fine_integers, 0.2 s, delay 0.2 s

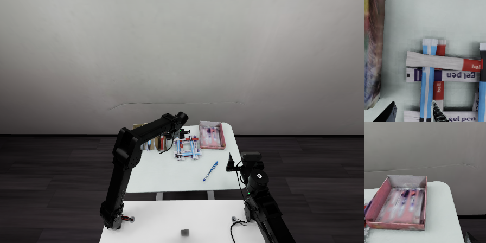R 239 -286 187, 97 3 -22, 0 -99 -10, 88. L 417 34 106, 31 2 -95, 6 -100 0, 32. Camera -87 -9 863, 64 0 -77, -4 -100 -3
23883,-28592,18671,-23944,934,-19043,8780,41682,3444,10586,-30888,-930,-4843,3246

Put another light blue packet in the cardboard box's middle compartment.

23884,-28590,18679,-23941,933,-19045,8780,39677,-6693,6620,-30609,-1544,-5150,3398
